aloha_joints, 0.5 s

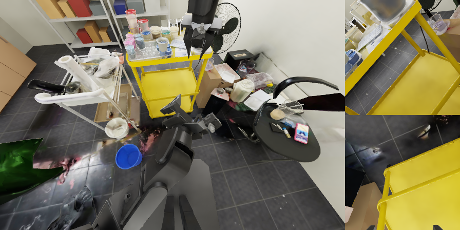R joints -112 15 107 -88 13 78 -34, 562 -59 206, 0 1 -100, 25 97 1, 35. L joints -10 0 -47 134 -47 -12 -49, 397 -33 132, 93 -33 -16, -35 -70 -62, 99. Torso joints 80. Base. Camera 219 26 408, 48 -1 -88, -3 -100 0
[-0.167, -0.007, -0.819, 2.333, -0.828, -0.211, -0.853, 0.99, -1.958, 0.255, 1.866, -1.540, 0.219, 1.360, -0.598, 0.35, 0.080, 0.000, 0.000, 0.000]

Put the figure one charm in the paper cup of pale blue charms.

[-0.167, -0.007, -0.819, 2.333, -0.828, -0.211, -0.853, 0.99, -1.958, 0.255, 1.865, -1.540, 0.219, 1.360, -0.598, 0.35, 0.080, 0.025, 0.003, 0.000]
